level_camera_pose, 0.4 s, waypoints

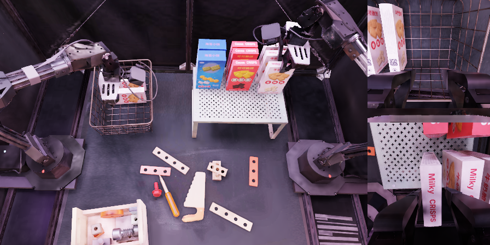R 306 665 529, -17 99 0, 1 0 100, 29. L -238 794 490, -2 100 -1, 8 -1 -100, 38. Camera 957, 1 90 44, 100 -1 0
R577666382483599500501500600029 L440698373498600499508499400038

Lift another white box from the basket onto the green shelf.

R577657381481598501501500600029 L441701382499600499508499400040
